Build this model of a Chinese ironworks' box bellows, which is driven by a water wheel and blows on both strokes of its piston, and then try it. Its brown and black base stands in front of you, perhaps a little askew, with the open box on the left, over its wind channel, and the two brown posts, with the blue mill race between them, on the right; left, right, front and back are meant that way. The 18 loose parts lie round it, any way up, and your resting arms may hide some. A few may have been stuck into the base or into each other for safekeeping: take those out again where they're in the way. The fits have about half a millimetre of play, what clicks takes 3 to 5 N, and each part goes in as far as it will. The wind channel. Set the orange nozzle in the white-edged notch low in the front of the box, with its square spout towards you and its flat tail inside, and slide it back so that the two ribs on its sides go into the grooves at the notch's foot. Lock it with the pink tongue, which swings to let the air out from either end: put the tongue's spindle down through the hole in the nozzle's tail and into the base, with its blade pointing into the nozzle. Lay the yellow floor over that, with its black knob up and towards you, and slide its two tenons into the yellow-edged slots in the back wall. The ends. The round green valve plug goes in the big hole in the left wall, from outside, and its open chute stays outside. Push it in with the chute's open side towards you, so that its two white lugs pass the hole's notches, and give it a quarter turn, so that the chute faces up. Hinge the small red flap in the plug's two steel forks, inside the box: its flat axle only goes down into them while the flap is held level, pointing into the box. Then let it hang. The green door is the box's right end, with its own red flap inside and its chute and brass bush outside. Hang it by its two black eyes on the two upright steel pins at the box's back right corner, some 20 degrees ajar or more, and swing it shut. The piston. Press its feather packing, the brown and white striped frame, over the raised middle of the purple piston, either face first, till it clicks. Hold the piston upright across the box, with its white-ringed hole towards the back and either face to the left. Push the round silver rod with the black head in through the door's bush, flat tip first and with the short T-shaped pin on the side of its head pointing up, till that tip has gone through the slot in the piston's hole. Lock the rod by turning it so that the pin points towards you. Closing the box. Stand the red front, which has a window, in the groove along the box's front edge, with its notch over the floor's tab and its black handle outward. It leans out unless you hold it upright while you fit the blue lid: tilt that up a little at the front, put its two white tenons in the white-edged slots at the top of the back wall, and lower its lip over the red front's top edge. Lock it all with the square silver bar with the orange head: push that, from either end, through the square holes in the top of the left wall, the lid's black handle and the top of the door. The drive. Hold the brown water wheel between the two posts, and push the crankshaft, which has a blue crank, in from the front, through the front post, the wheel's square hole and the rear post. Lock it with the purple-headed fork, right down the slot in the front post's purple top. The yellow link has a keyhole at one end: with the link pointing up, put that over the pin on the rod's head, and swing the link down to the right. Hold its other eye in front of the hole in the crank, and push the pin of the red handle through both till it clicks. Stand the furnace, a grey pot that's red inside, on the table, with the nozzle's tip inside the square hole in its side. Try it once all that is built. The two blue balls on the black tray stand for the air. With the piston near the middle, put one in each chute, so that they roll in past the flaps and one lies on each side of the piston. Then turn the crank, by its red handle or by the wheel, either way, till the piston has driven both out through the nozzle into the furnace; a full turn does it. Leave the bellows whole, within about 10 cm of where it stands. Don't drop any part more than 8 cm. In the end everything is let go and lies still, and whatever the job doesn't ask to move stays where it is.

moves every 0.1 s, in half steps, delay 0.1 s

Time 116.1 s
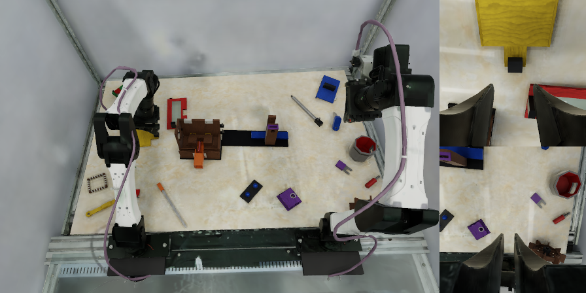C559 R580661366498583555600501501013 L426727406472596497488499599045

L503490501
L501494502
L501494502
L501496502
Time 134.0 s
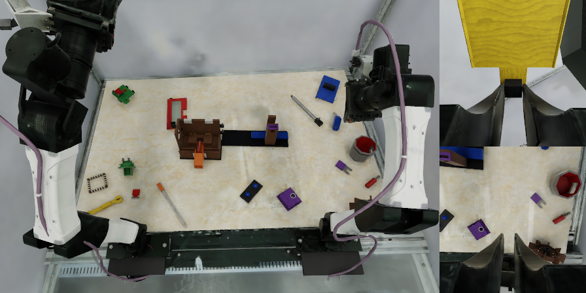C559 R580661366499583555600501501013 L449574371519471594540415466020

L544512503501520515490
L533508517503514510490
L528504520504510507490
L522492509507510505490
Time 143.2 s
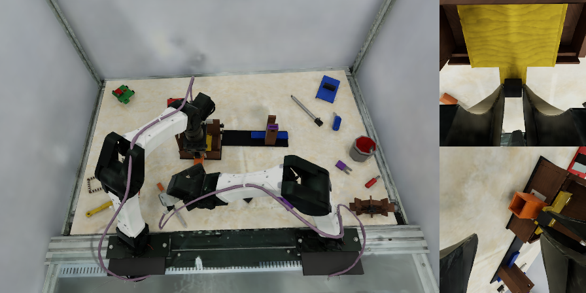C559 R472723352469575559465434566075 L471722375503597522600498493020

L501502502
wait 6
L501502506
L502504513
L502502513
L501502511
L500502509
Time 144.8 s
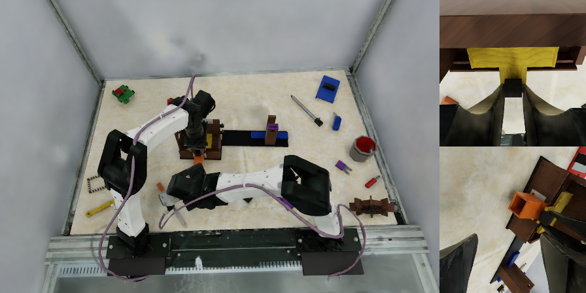C559 R472723352469575559465434566075 L471722377503598521600498493020

L503504510
L503504510
L503504510
L503504510
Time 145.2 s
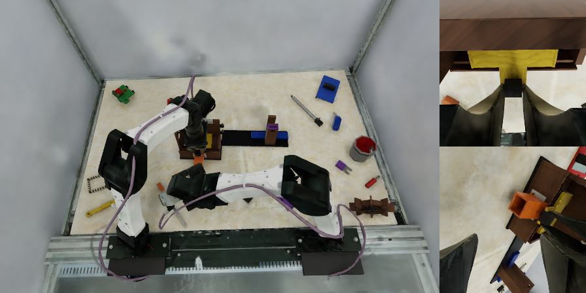C559 R472723352469575558465434566075 L471722377503598521600498493020

L503504510
L503504510
L504504509
L504504507
L504502507
L504500507
L504500507
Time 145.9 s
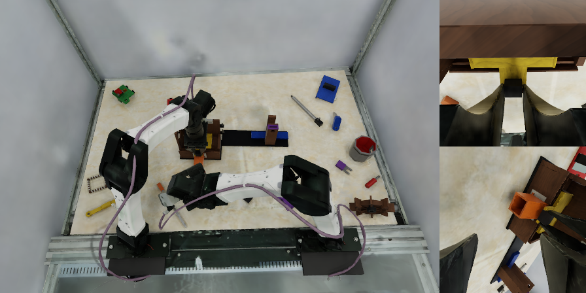C559 R472723352469575558465434566075 L471722377503598520600498493020

L504500507
L504498507
L504498507
L504500507
L504500507
L503500505502500499490
L502500504
L501500502
L500500500500500500490
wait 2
L501500502500500500524
L500500500500500500524
L499500498498500501520
L489496477491500504500
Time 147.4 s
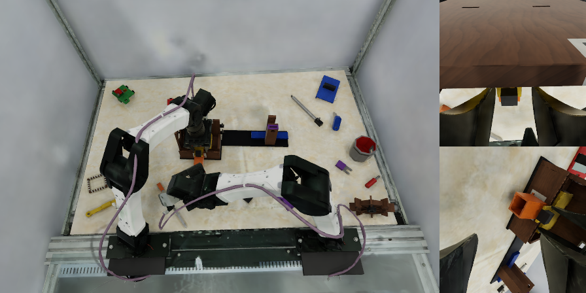C559 R472723352469575558465434566075 L473723381506597525600496493043

L485496469488502508500
L485496469488502508500
L485496469488502508500
L487474469489502505500
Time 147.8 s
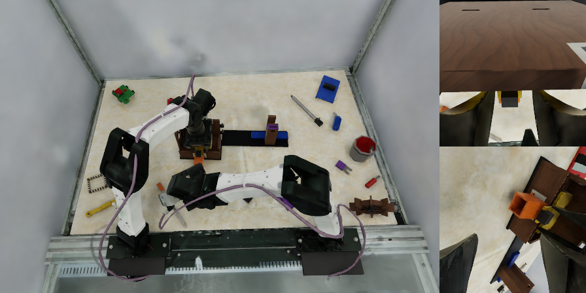C559 R472723352469575558465434566075 L472723379504597522600497494043

L490450469493502504500
L496428473
L498414477
L497428481
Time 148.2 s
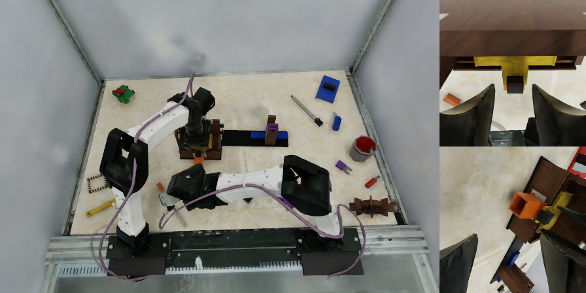C559 R472723352469575558465434566075 L471718378502598520600499494043

L497450481
L498472483
L499482485
L504482489
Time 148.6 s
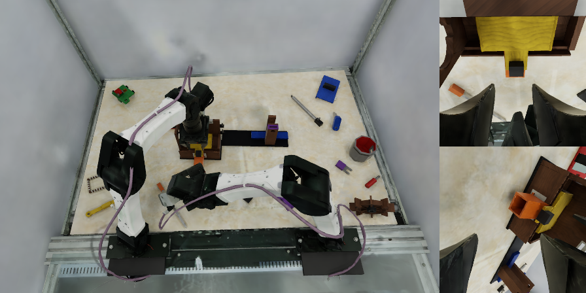C559 R472723352469575558465434566075 L470714376502598519600499494043

L505482491
L505482493
L505484496
L503488501
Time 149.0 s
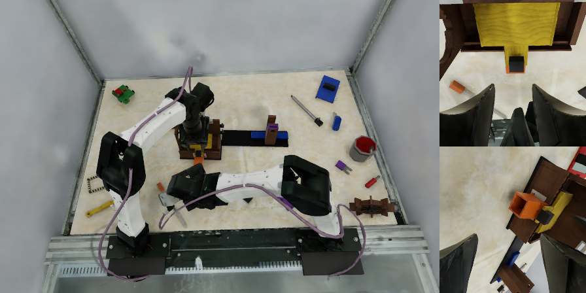C559 R472723352469575558465434566075 L470712375503598519600499493043

L501494502
hold
L500504500
L500504500
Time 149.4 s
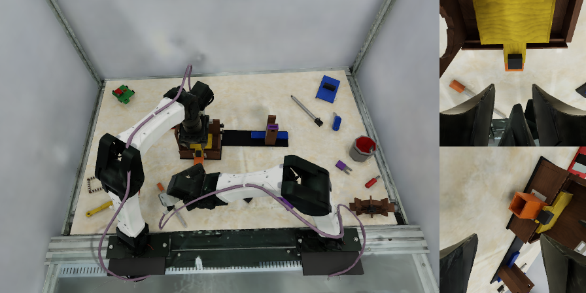C559 R472723352469575558465434566075 L470711375503598521600498493043

L500504500
L500504500
L500504500
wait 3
R500500478 L499488485498498501540
R500500455 L498474470498498501540
R501500437 L498458454498500501532
R502498426 L498444445500500500506
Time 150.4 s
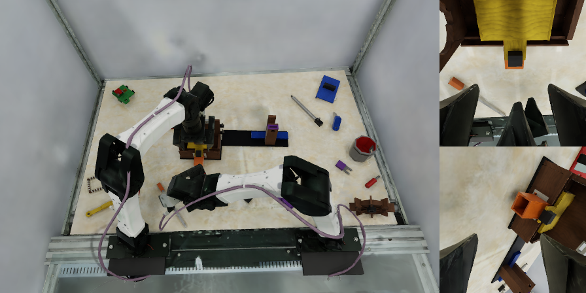C559 R472724346468576557463435566075 L471708372503598519600498493085

R504494427 L490436443
R510490433504508503500 L483436442502498499500
R513490436505508502500 L458448456502496499500
R513490436504508500500 L438458468505496496500
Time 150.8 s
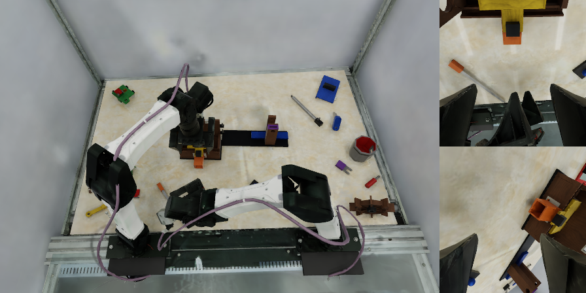C559 R471724336468577556462436566075 L470700365505598521600496493086

R525472441512500492500 L401478484506494495500
R537454448520492486500 L372500494506492495500
R551420508515504490500 L348520503513492494500
R563392565507518496500 L347530510522496491500
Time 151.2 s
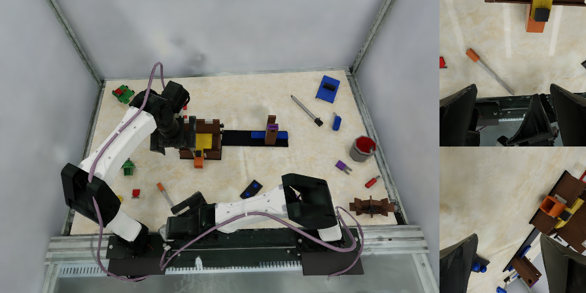C559 R474721326469577556455436562075 L451696363506596526600493503086

R576384614499532503500 L346544509530502494500
R581384638495542507500 L350550511539504499500
R583394629490542512500 L356562510543508506500
R585406610486538513500 L360568510544508512500
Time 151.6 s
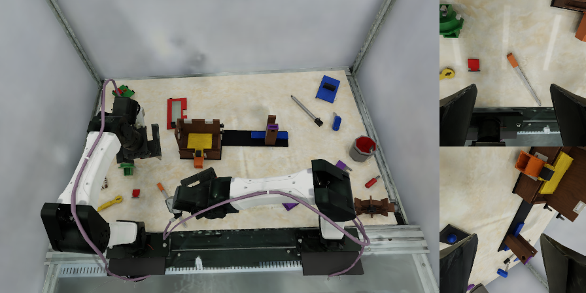C559 R486704346478576561473435571075 L425703359505592538599490511086

R592416597484538517500 L378570515542510517500
R599416594483540520500 L392570521539510521500
R607416586483544524500 L423568538534514519500
R609416578485546528500 L441568547529514519500
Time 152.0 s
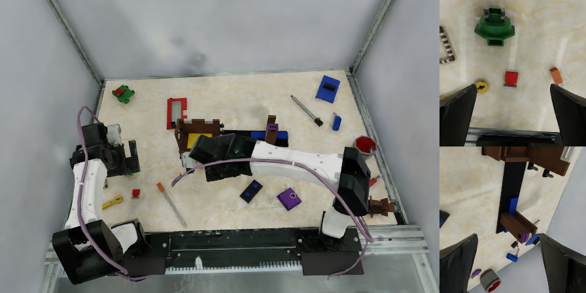C559 R505689365485578560500439579075 L407717356497586551599495513086

R617418565486546531500 L463558560524514513500
R621420557485548534500 L476554565518512509500
R626420543487550537500 L483538557514508506500
R627418536489552541500 L488528544513506505500
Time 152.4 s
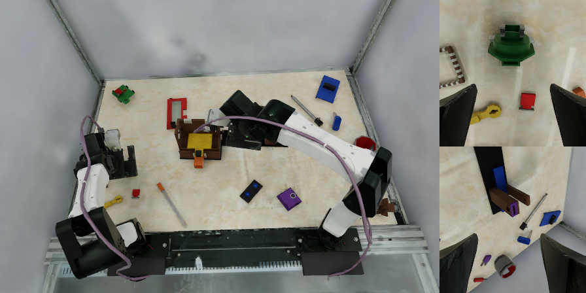C559 R523678376489579560527444579075 L404724362497584555599497510086

R629422522492554544500 L494516529512506505500
R629422513494554547500 L496512520508504503500
R629422499499558552500 L497514512505504502500
R626420489500560555500 L499516507
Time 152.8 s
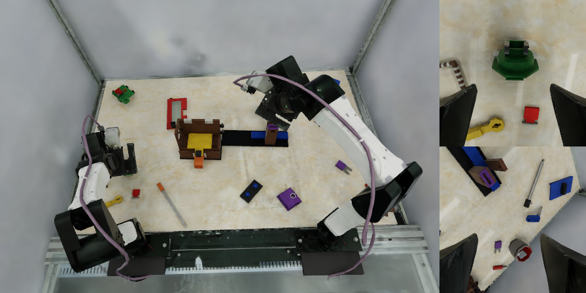C559 R547665380492578562561454565075 L403724364495581558599499510086

R618422478505562560500 L501516506
R608424471506564562500 L502516504
R592438464505564564500 L502514504
R577446462506564566500 L500508504
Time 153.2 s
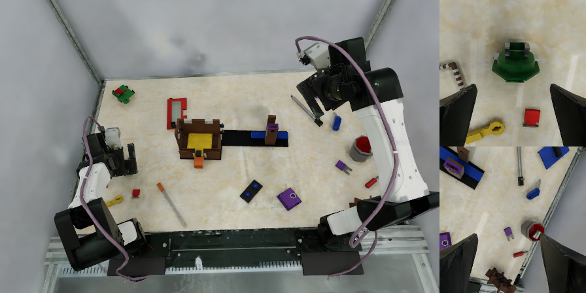C559 R570653377497573569590472534075 L403726365495581558600499510086

R558494458491560560500 L500502504
R542532455480556554500
R519562457468536536500
R505582460461520521500
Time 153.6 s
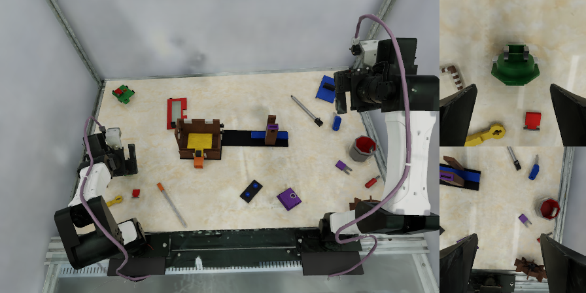C559 R581654369501575566600495503075 L403726365496580559600499508086

R493562477469508510500
R493536490483504506500
R493512504494502505500
R497506508
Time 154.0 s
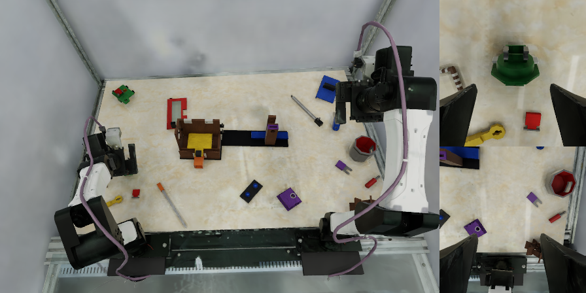C559 R581660365501583556600499500075 L403726365496580559600499508086

R497506508
R495506509
R495506509
R495506509
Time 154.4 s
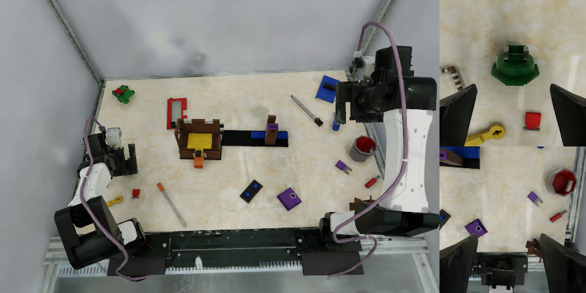C559 R581661364501583556600499500075 L403726365496580559600499508086

R497504508
R499504507
R500500504
hold
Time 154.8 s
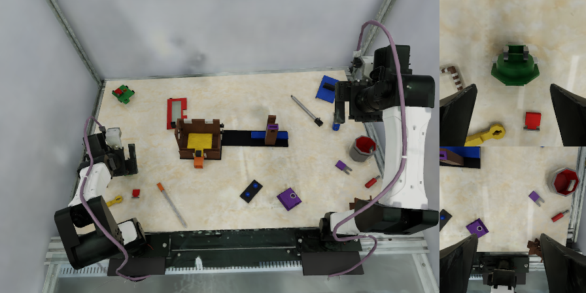C559 R581662365500584554600500500075 L403726365496580559600499508086

hold
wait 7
L501512506
L502524513499502498500
L500524513
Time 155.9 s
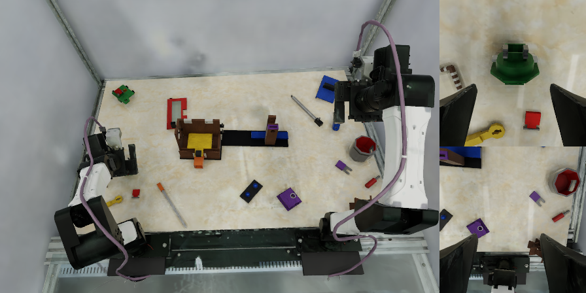C559 R581662365500584555600501500075 L403728365497582558600498508086

L497522521
L496514529509502500500
L496512533510502502500
L499508530509502500500
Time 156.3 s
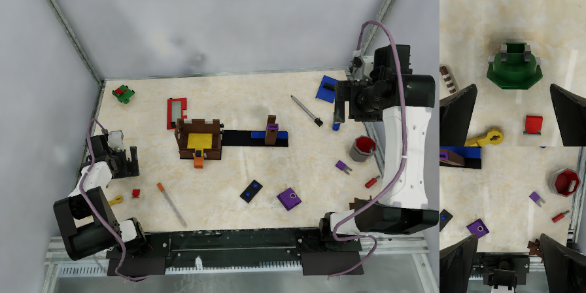C559 R581661365500584555600501500075 L403733365498583556600497508086

L499506530510502502500
L499504530510502502500
L500504527507502501500
L499504525507500501500
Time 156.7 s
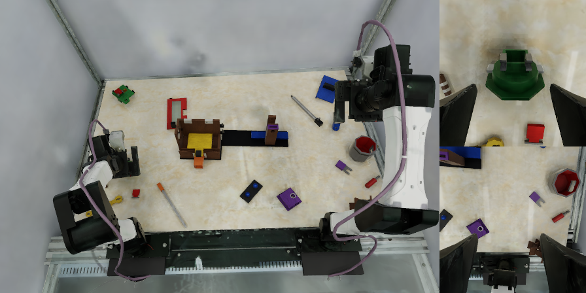C559 R581661365500584555600501500075 L403734367498583556600497508086

L499502525507500501500
L499500525507500501488
L498500523507500501488
L499500521507500501491
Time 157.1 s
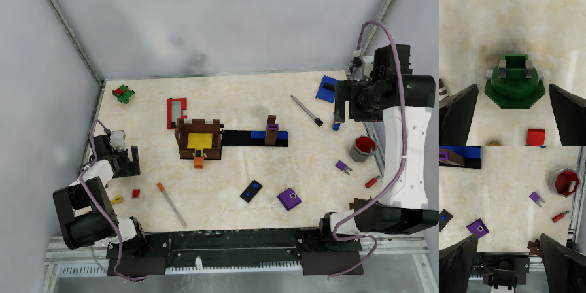C559 R581661365500584555600501500075 L403736368498583556600497507075

L499496521507500501500
L500496518507500501500
L499496516
L501496515
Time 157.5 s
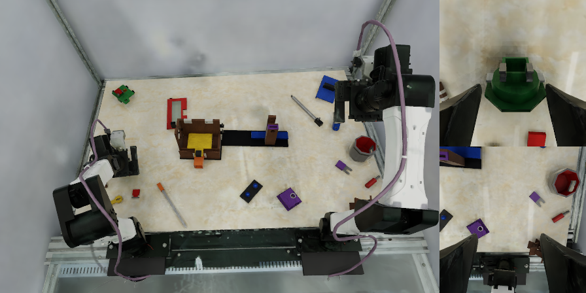C559 R581661365500584555600501500075 L403736368498582557600498507075

L501498515
L500498513
L500498509
L500498504
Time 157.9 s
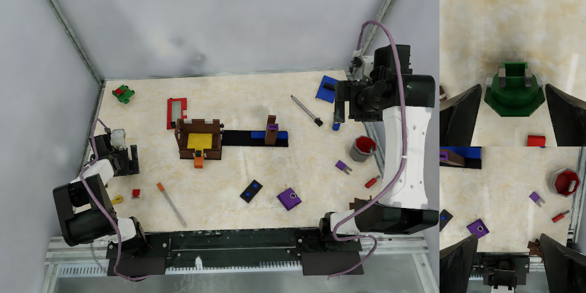C559 R581661365500584555600501500075 L403736370498581559600498507075

hold
hold
hold
hold
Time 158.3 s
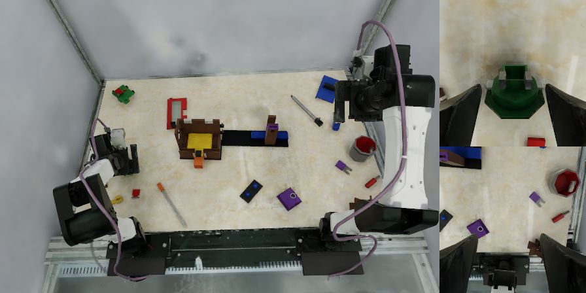C559 R581661366500584555600501500075 L403735371498581559600498507075

L500500500500500500489
L500500500500500500489
L500500500500500500492
hold
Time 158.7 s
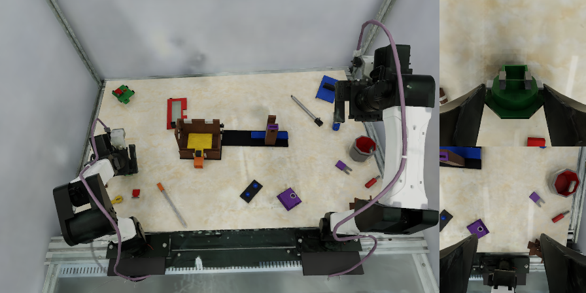C559 R581661366500584555600501500075 L403735371498581559600498507064

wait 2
L500500500500500500493
L500500500500500500493
L500500500500500500495
hold
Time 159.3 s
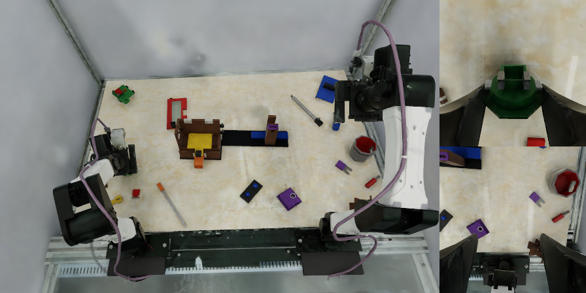C559 R581661366500584555600501500075 L403735371498581559600498507060

hold
hold
L499500498500500500460
hold
hold
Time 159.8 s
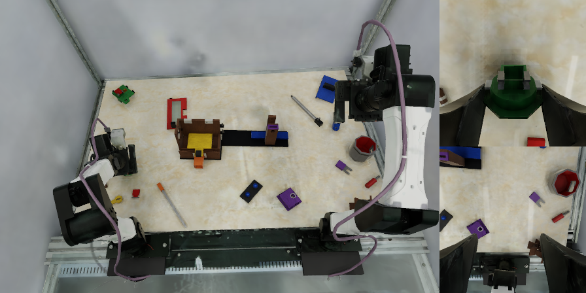C559 R581661366500584555600501500075 L403735371498581559600498507060

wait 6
L502478499
L502458499
L501430497495508504490
L499404503495514512490
L502404504489534523490
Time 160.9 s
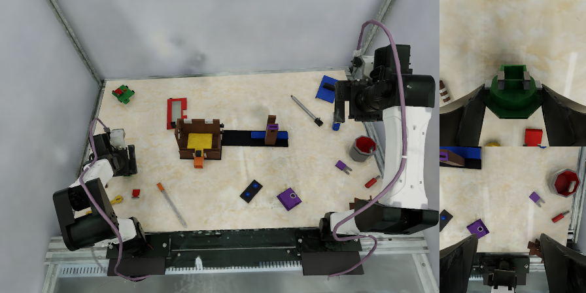C559 R581661366500584555600501500075 L403730370498582558600498506060

L507426492479552535490
L509456473467566543490
L506474466461572548490
L500478469462576550490
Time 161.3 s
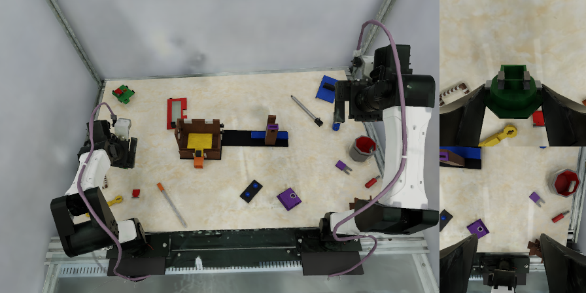C559 R581661366500584555600501500075 L406721370501586552597512478060

L498480472462580550490
L495482476464582549490
L495480480466584548490
L497478484465584546490
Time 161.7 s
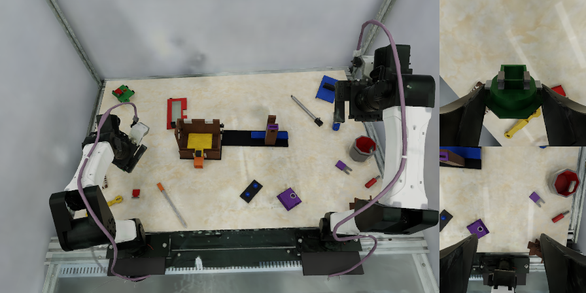C559 R581661366500584555600501500075 L408720367501593538577523441060

L497478488467586545490
L498478492466586544490
L498480492465588542490
L501482497464588540490
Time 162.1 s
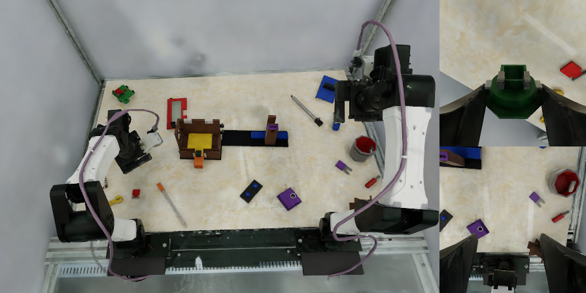C559 R581661366500584555600501500075 L411718366498597523537522410060

L503484501464590540490
L504488505465586537490
L504492507466582535490
L503500516470572530490
